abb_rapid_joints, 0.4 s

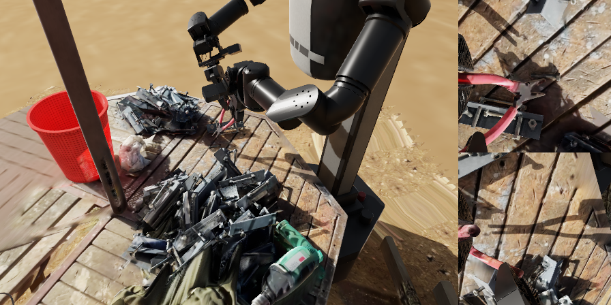R joints -3 -57 26 -87 27 -59 49, 252 -207 151, -10 66 -74, 54 67 52, 14. L joints -50 22 -90 -105 138 1 66, 248 -124 155, -3 -34 -94, 5 -94 34, 12. Camera 621 812 892, -26 -70 -67, -94 35 0
T_ROB_R: MoveAbsJ [-3.1,-56.9,25.8,-86.9,27.3,-59.1,48.7], vmax, fine, tool0;
T_ROB_R: g_MoveTo 13.8;
T_ROB_L: MoveAbsJ [-49.8,21.6,-90.5,-105.3,138.3,1.1,65.7], vmax, fine, tool0;
T_ROB_L: g_MoveTo 12.4;

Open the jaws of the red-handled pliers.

T_ROB_R: MoveAbsJ [-4.5,-54.4,26.7,-83.5,30.0,-60.4,47.6], vmax, fine, tool0;
T_ROB_R: g_MoveTo 0.0;
T_ROB_L: MoveAbsJ [-49.3,21.3,-91.2,-102.9,137.7,2.0,63.7], vmax, fine, tool0;
T_ROB_L: g_MoveTo 0.0;
